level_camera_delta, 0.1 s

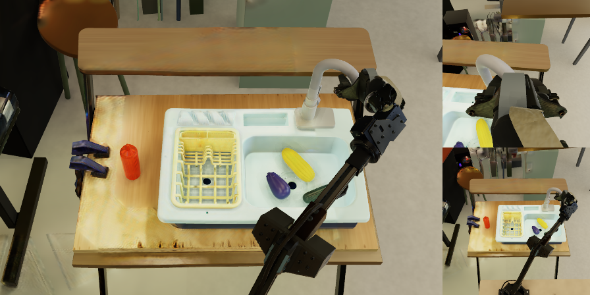R 262 744 652, -11 50 86, 99 1 12, 38. Camera 939, 2 83 56, 100 -2 0

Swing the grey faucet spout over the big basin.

R495500498494502500501
